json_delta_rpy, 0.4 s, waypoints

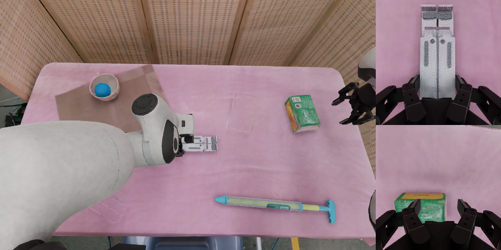R 621 -545 121, -5 13 -99, -99 -14 3, 68. L 495 24 23, 0 -26 -97, -100 -6 1, 61. Camera 275 -8 762, 37 2 -93, 7 -100 1

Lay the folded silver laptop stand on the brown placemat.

{"right": {"position": {"x": 44.0, "y": -5.3, "z": -11.7}, "rotation": {"roll": 2.4, "pitch": -1.2, "yaw": 1.2}}, "left": {"position": {"x": 4.1, "y": -4.8, "z": -1.0}, "rotation": {"roll": 0.0, "pitch": -0.4, "yaw": 0.2}, "grip": 0.25}}
